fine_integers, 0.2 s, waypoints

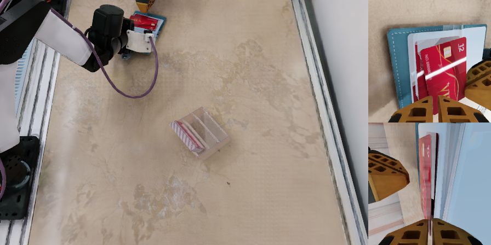R 244 138 31, 23 85 -48, -15 -46 -88, 1. L 285 202 37, -17 -64 -75, -24 -71 66, 0. Camera 382 -537 753, 2 44 -90, 100 -3 1
24406,13841,3131,-20530,3008,-1524,104,28511,20186,3651,23905,-3724,-941,0

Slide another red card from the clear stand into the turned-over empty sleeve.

24517,13849,2944,-20663,3061,-1654,0,27459,20300,1586,23955,-3775,-1462,0
